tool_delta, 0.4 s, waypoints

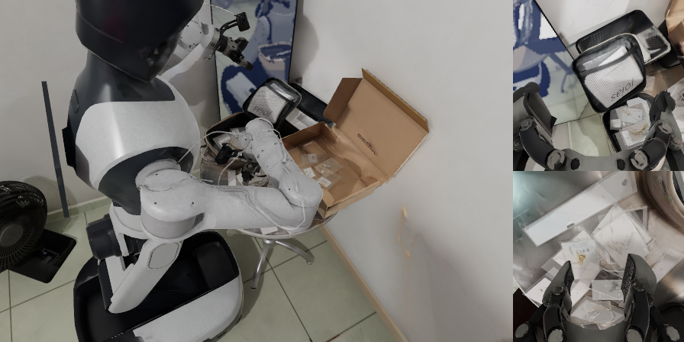R -34 970 700, -16 98 7, 35 -1 94, 64. L -29 712 1066, 80 58 16, 20 -1 -98, 120. Camera 1032, 0 80 60, 100 0 0

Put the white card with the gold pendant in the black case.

R471468527503497489501
